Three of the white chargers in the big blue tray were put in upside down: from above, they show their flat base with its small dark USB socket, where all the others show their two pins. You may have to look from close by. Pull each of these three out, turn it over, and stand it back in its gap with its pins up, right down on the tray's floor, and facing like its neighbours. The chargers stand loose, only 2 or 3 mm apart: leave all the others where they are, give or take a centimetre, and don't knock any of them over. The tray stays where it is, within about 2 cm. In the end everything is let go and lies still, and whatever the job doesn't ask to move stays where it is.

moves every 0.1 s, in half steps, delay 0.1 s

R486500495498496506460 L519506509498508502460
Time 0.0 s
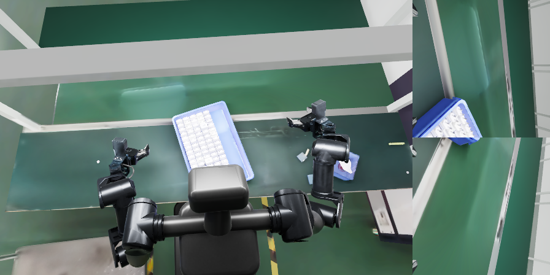C572 R604762361463559572589501545107e608745245 L418762324515557581598500482107e427753209

R471500492497494512460 L539510516494516504460
R459500488495492518460 L555514523492522506460
R449498485495488522460 L564514528492526508460
R453496487495488520460 L562514529492526508467
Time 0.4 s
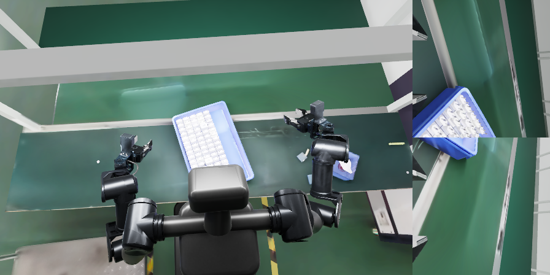C572 R597762359453557568586512550061e607746245 L426764327522561576595502470060e422752213

R453498487495490520468 L562514529492524508479
R449498487493490522483 L564516528492526506492
R451500485493488522494 L562514529492526506500
R451500487495488522500 L560514527492524508500
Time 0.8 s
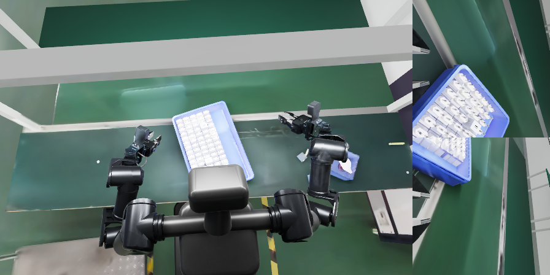C572 R587761355439551561579527556024e605747246 L439768332532567567588505453034e414751223

R449502485493488522500 L566514528492526508500
R449502485493490522500 L564514528492526506500
R451500487495490522500 L562512529492526506500
R447500485493488522500 L564514528490526509500
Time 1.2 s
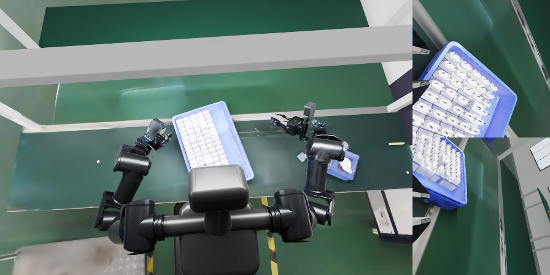C572 R577761352427543553568541561024e602749247 L452771338540572557578506438034e409748237

R451502487493488520500 L560512527492526508500
R449500487495488522500 L560510529492526508500
R447500485493488524500 L562514531492526508500
R449500485493488522500 L560512529492524506500
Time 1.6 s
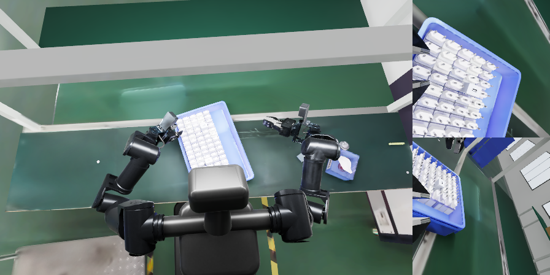C572 R567761349417532545555553564024e599751248 L465775343545578544565505424034e407744253

R451500485493488520500 L560512529492524506500
R447500485493488522500 L564512530492526508500e513464581
R449500485493490522500 L560512529494524508500e516464577
R449500485493488522500 L556516531494522508500
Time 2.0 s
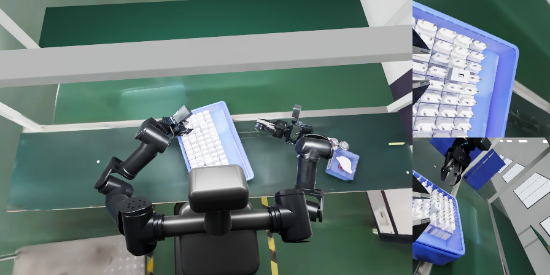C572 R557760346409520536541564566024e595752249 L477778348548582531551503414034e410739268

R445500483493486524500 L560526527492522506500
R449500487495488522500 L554524525494520506500
R445500485493488522500 L541522522496516506500
R443498483493488524500 L531520518498512504500
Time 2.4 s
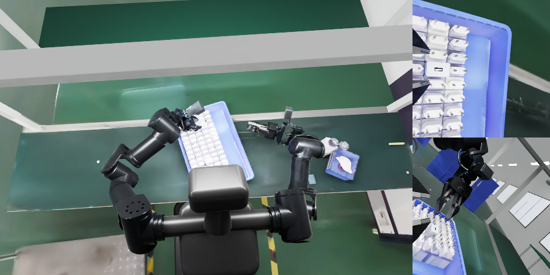C572 R546760343404507528524572565024e590754250 L488783353548586520537500407034e416734279

R451500487495490520500 L523516511498508502500
R461500488495490516500e494502502 L510508505
R467498490495492514500e500500504
R473504492497494510500
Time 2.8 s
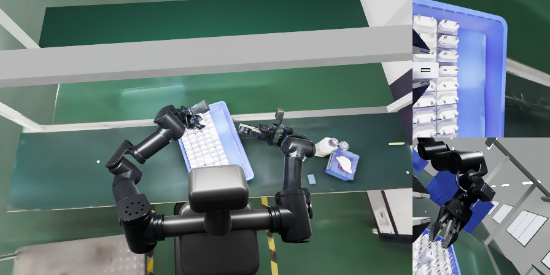C572 R537759340402493520508577564024e587755251 L492785354548586516533500406034e419733283

R480502493497494510500
R480500495496494508500
R484500497498496506500
R490498497
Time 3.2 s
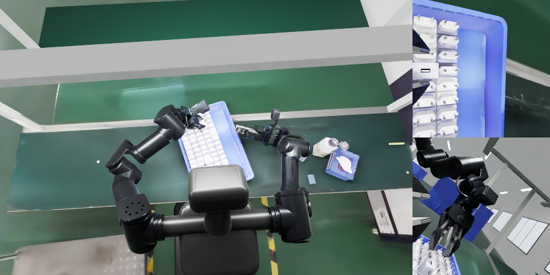C572 R533760339402488517501578562024e586756251 L492785355547586516533500406034e419733283

R490500497498498504500e512496499
R488500497498498506500e514496499
R490508495498498504500
R490504495498498504500
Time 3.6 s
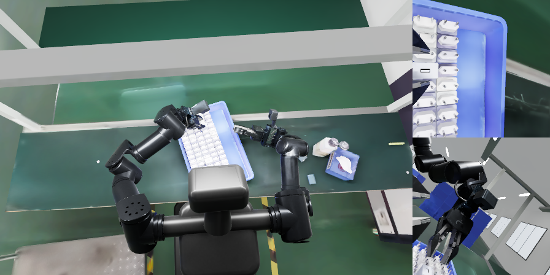C572 R531759338402484516497578562024e587755252 L492785355547586516533500405034e419733283

R494502496
R496500498
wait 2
L502504498
L502506496
L504510494
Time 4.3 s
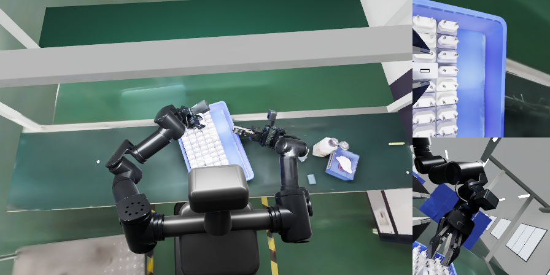C572 R530760338403483515496579562024e586756252 L492786354548586516533500405034e420733283

L504510492
L504512494
L502512496
L500510498
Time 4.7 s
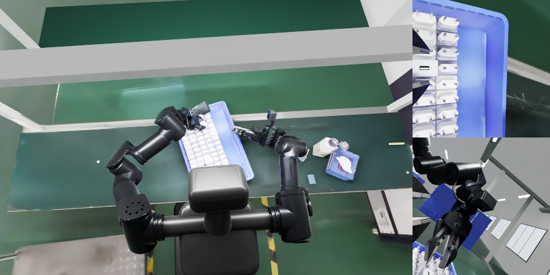C572 R530760338403483515496579562024e586756252 L493787354548586516533500405034e420734282

L500512498
L500514500
L500512498
L498512498
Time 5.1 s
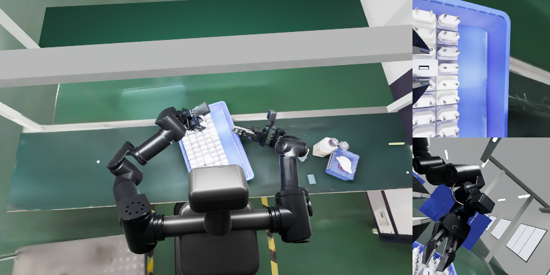C572 R530760338403483515496579562024e586756252 L493789354548586516532500405034e420735281

L500512498
L500514498
L500514498
L500514498
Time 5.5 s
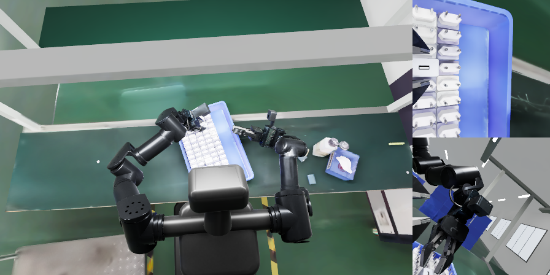C572 R530760338403483515496579562024e586756252 L493791354548586516532500405034e420735281

L500514498
L500508498
L498504498
L500502500500498500467
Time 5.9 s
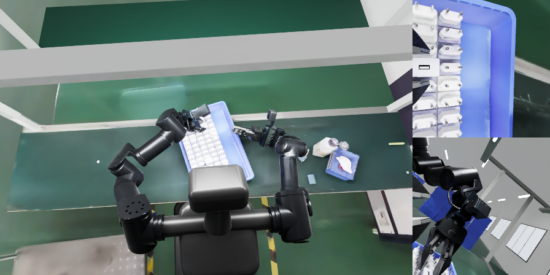C572 R530760338403483515496579562024e586756252 L493793353548586516532500405034e421736281

L500502500500498500467
L500502498500498500478
L498502498500500500477
L500502498500500500477
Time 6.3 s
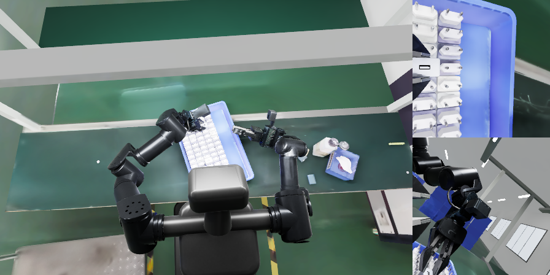C572 R530760338403483515496579562024e586756252 L493793354547586517533500406024e421736281

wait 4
L498496500
L498492500
L500480500
L500468502
Re514494501 L502452506
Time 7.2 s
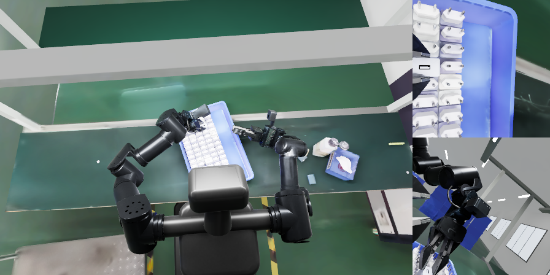C572 R530760338403483515496579562024e587755252 L493792353547587516533500406024e420735281

Re516494501 L502442506500500498490
R504506500 L502428504499498490490
L500420506499496484490
L498446506499496488490
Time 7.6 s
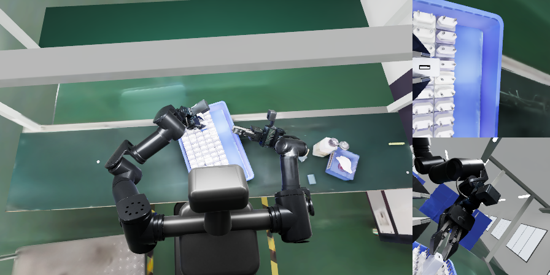C572 R530760338403483515496579562024e588755252 L493780352550585515534497406024e419733282

L494462496499494482490
L489466483494492472490
L479474477492488466490
Re514494501 L479482475492488464490
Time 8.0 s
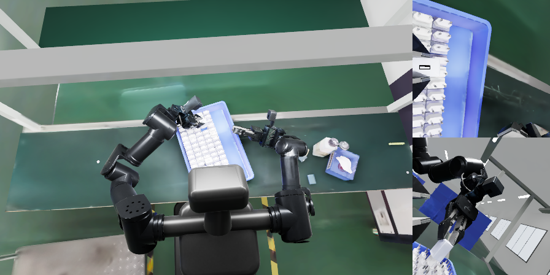C572 R530759338403483515496579562024e588755252 L491772350562577516538488408024e415735277

Re514494501 L476486473492488464490
R502504498 L474486473490486465490
R496500498 L474484473490486465490
R490498499 L476484473492488464490
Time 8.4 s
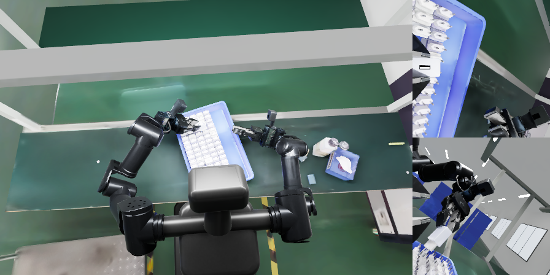C572 R530760338403483515496579562024e590754251 L487769345579559517540472413024e412742264

R478498499 L476486473492488464490
R470496498 L474486473492488464490
R456494497 L476484473492488464490
R448494495 L476484473490488465490
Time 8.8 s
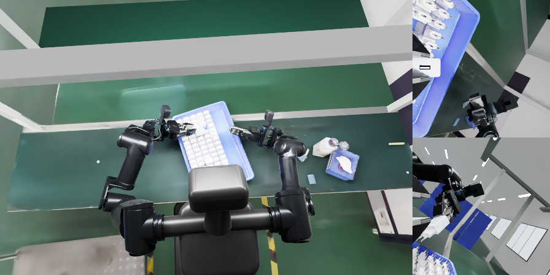C572 R526760338403484515496579561024e588755251 L483766339590539521538456418024e412748251

R442494493e486504499 L478484473490488465490
R440494493e490502501 L477484475492486466490
R441496491 L477488477492486464490
R444494493 L481488479492488464490
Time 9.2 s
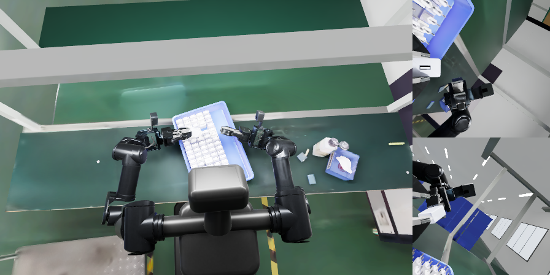C572 R515760337403484515497579561024e584756251 L478762334595517527532442425024e415752240

R462494496 L487494489493492480490
R468494498 L492496498495492480490
R468494500e508496506 L496492502497490474490e537516484
R470492498e514496507 L498500500495492478490
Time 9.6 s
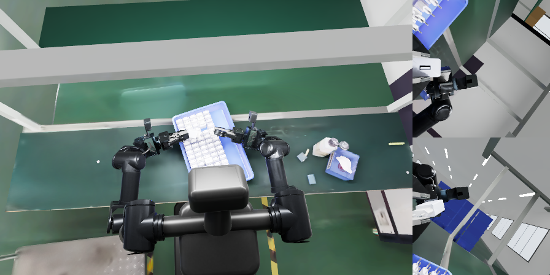C572 R507759336403483515496579561024e580757251 L476761332595501533525434429024e420754233

R478500495 L498496502495494478490
R480500499 L498494504495492478490
R482496499 L498498502495492480490
R486496501e514496507 L498498502497494484490
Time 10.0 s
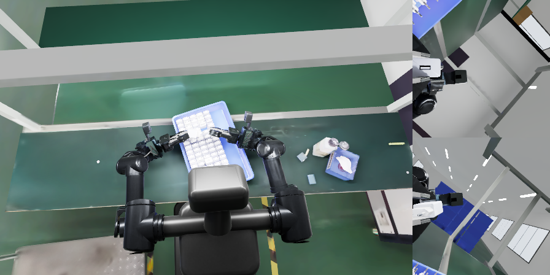C572 R502759335403483515496579561024e581757251 L476761331592488537518427434024e425757231

R488496501e521494509 L498496502497494482490e502500492
R490502499 L498494502497494478490e501500490
R488500499 L500504500495494480490
R492498500 L500500502495496486490
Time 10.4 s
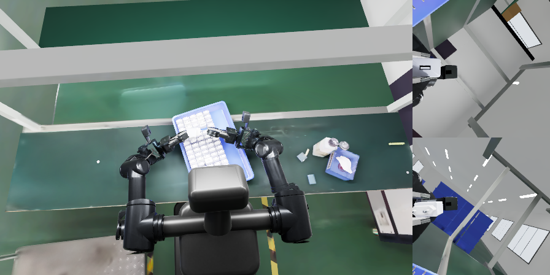C572 R500759335403483515496579562024e582757252 L476760332588477542511424436024e427757229

R492498500 L500498502497496486490
R492498500e517494509 L496494504497494484490e498498492
R494498500e519494509 L498498502497496490490e492498492
L500504498
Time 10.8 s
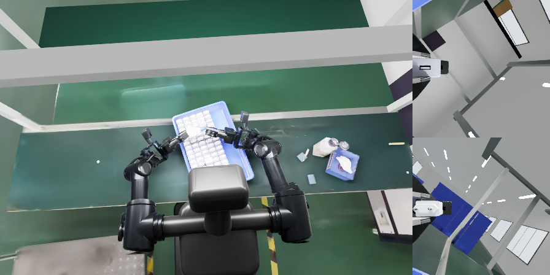C572 R498758335403482515495578562024e583757252 L476760332584470545505421439024e429758227

hold
hold
hold
hold
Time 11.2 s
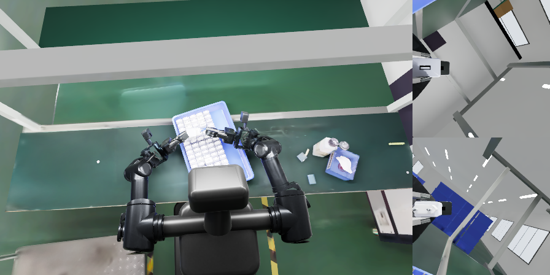C572 R498759335403483515496579562024e584756253 L476760332584470546505421439024e429757227

hold
hold
hold
R494500500
R488502499
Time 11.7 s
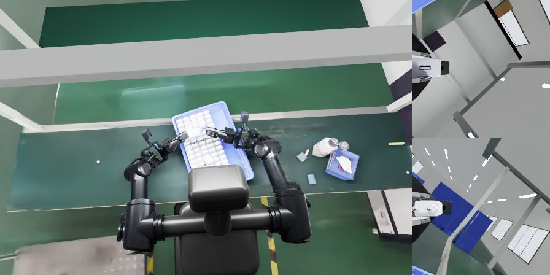C572 R498759335403483515496579562024e584756253 L476760332584470546505421439024e429757227

R482502499
R482500497
R484498497e504498508
R484498499e509496510
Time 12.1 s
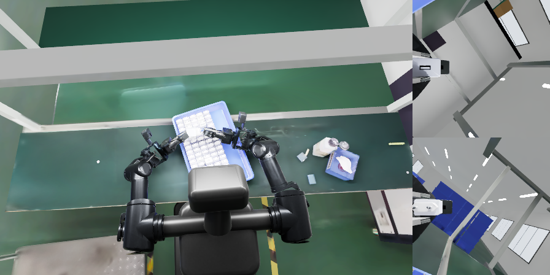C572 R495759335403483515496579562024e583756253 L476760332584470546505421439024e429757227

R490504499
R490502499
R488500499
R492498498500500500476
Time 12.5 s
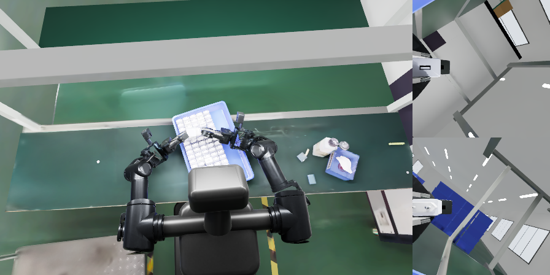C572 R493759335403483515496579562024e584756254 L476760332584470546505421439024e429757227

R496498498500500500476
R498498500500498500487
hold
hold
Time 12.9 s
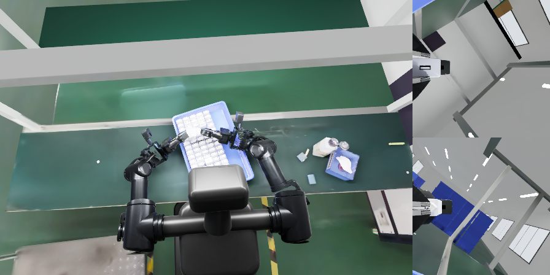C572 R492759335402483515496579561004e583756254 L476760332584470546505421439024e429757227

hold
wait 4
L500500500500500498515
L500500500500500500515
R504500500502500498497 L488502499500500500513
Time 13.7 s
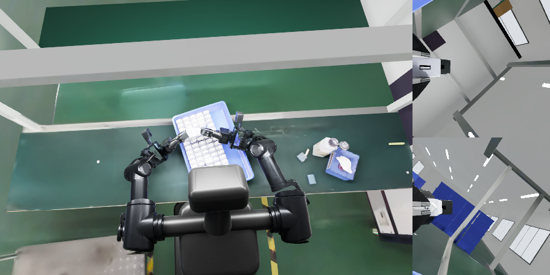C572 R492759335402483514496579561004e583756255 L476760332584469545504421439029e428757227

R510500501504498498497 L476502499
R510500503511492487497 L460502500e464488498
R508502508517486477497e535476548 L454502501e460486498
R505498510521482475497e536472560 L468506494
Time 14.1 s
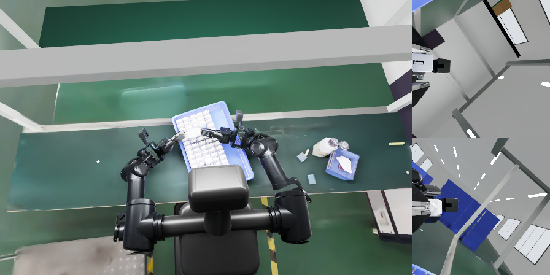C572 R493760335401489510498576565004e586754258 L471760331584469545504421438038e425756227

R503498510524480473497 L483500491500502502500
R501498510524480473497 L487498489500504504485
R503496510522480473497 L487498491500504504485
R501496510522480473497 L487498491500502504490
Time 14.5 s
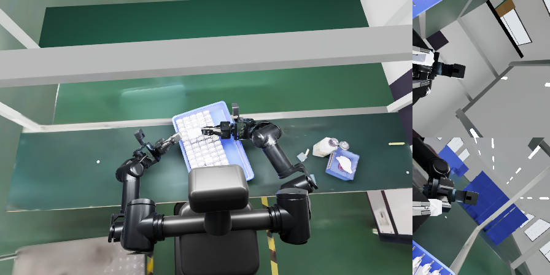C572 R493761336401509495502565576004e591749269 L467760329585471543504421439030e421754227

R501496514524480473497 L487498489500502504500
R499498516524480473497 L487498489500504504500
R499498520522480473497 L489498491
R501500522522480473497 L490498493500502502500
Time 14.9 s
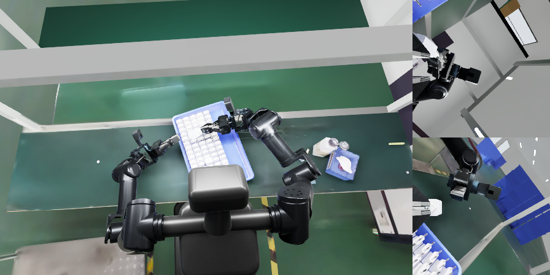C572 R493763338406530484502552586004e592741281 L465760327587473541504421439024e418753226

R501502524522480473497 L489498491498502502500
R501502522522480473497 L490498493500502504500
R499500522522482473497 L492500494
R499500522522482473497 L492500494500502502500
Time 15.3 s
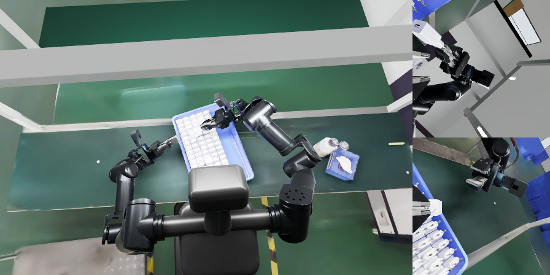C572 R493764342417552478498538593004e591733292 L464759325588474539504421439024e416752225

R499500522522480473497 L492500492
R497500522522480473497 L492498494500502502500
R497500522522480473497 L492498494
R497502520522480473497 L492498496500502502500
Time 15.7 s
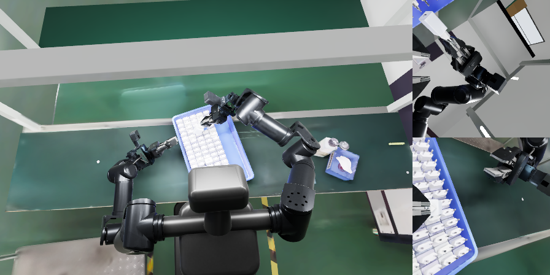C572 R494766346433571477492523597004e587724300 L463759324589476538504421439024e414751225

R495502520522480473497 L494498496
R495500520523478475497 L494498496500502502500
R497500520523478475497 L494498496
R499502520522480473497 L494498498
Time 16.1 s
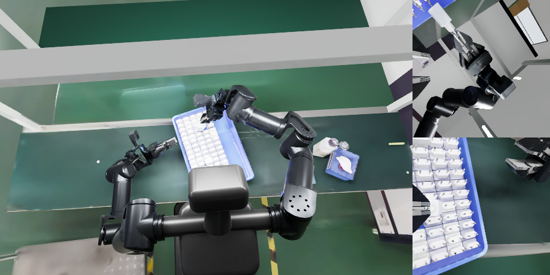C572 R494767350452586481480510598004e582716307 L462759323590477536504421439024e413751225

R497504520520480473497 L496498498
R495514512515486479497 L496500498
R496524508509492487497
R498526502506494492497 L496500500500500502500
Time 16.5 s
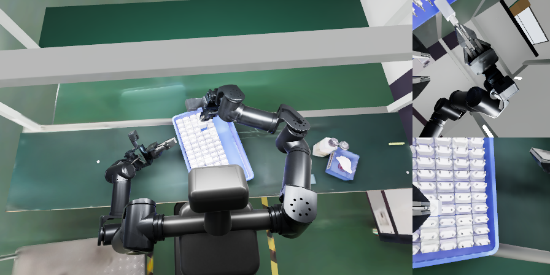C572 R493770353469594488470502595004e576710311 L462759322590477536504421439024e413750224

R500522502506496494497
R498516502504496498497
R498512500
R500512500502498498497
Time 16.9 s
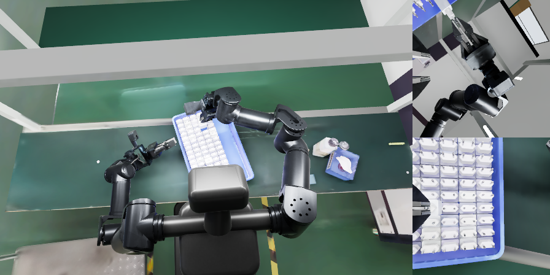C572 R494774354473596490468500595004e574711311 L461759322590477536504421439024e412750224

R498514498
R498514498
R498514500
R500510500
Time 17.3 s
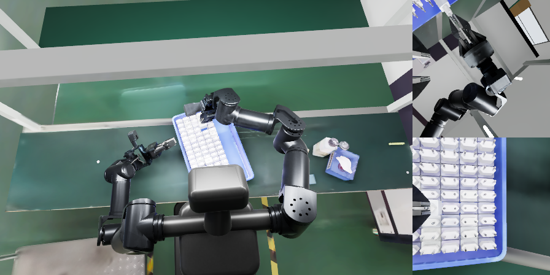C572 R494776354474596491467500594004e574711311 L461759322590477536504421439024e412750224

R498504498
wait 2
R504500502
R508500506
R508500506
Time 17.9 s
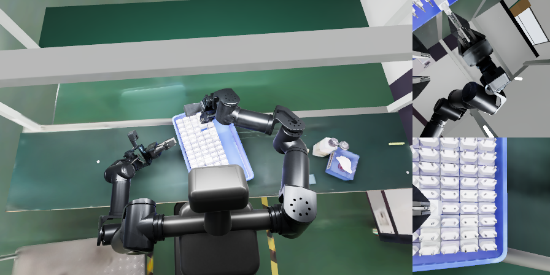C572 R494777354474596491467500594004e574712311 L461759322591477536504421439024e412750224

R506506504
R504512502
R504514502
R502514500
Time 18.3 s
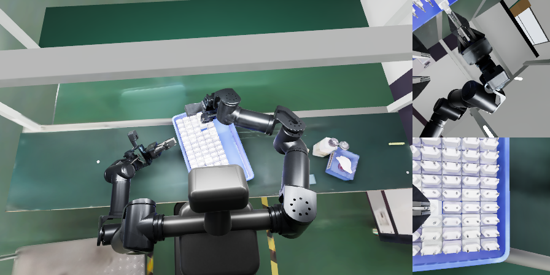C572 R494778354474596491467500594004e574712310 L461759322591477536504421439024e412750224

R502514500
R500514500
R500514500
R498514498
